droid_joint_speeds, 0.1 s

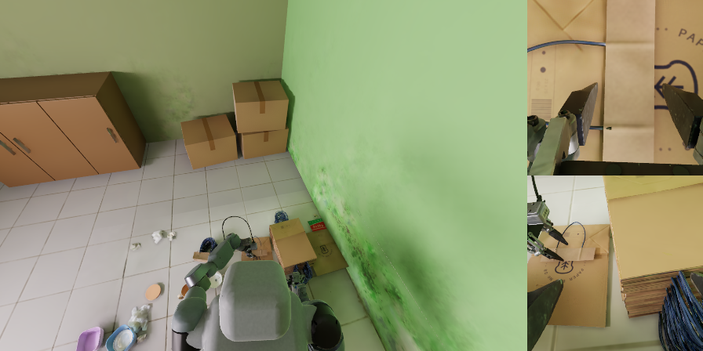R joints -114 73 27 124 12 -14 3, 305 -200 249, 81 13 -57, 15 -99 -2, 101. L joints 26 -79 26 -38 10 6 48, 504 -1 27, 7 -49 -87, -100 -7 -4, 55. Camera -73 -1 1545, 66 -4 -75, -4 -100 3

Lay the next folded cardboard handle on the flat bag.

[0.00, 0.00, 0.00, 0.00, 0.00, 0.00, 0.00, 0.00, -0.06, 0.40, 0.29, -0.69, -0.37, 0.40, 0.10, 0.41]
